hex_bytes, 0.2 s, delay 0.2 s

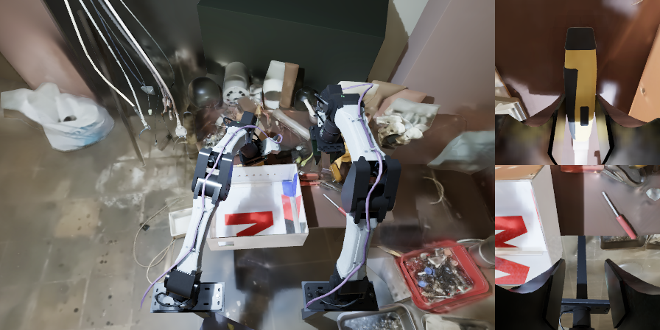R 244 797 518, -1 99 12, 100 0 6, 44. L 7 996 626, 38 92 7, 16 2 -99, 31. Camera 1030, -1 85 53, 100 1 0

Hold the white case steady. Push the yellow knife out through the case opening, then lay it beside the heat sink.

8008008008008008007D07FE80F8167F58048017BD
